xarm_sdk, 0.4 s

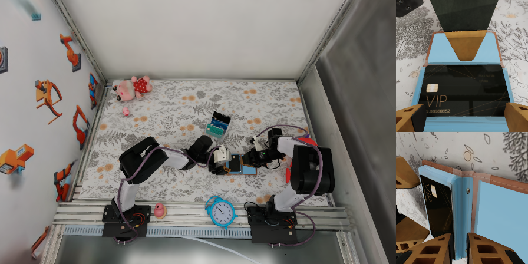R 227 -207 27, -3 70 -71, -1 -71 -70, 11. L 229 -133 28, 1 -87 -49, -100 -1 0, 66. Camera -118 -12 946, 48 2 -87, 2 -100 -1
right.set_servo_cartesian([227.0, -206.8, 26.9, -135.3, 1.5, 1.0])
right.set_gripper_position(103)
left.set_servo_cartesian([229.2, -133.1, 28.4, 179.9, -60.8, -89.4])
left.set_gripper_position(599)

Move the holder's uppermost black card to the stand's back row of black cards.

right.set_servo_cartesian([227.6, -201.0, 23.4, -135.4, 1.1, 1.1])
right.set_gripper_position(91)
left.set_servo_cartesian([229.2, -133.1, 28.5, 179.9, -60.8, -89.3])
left.set_gripper_position(605)
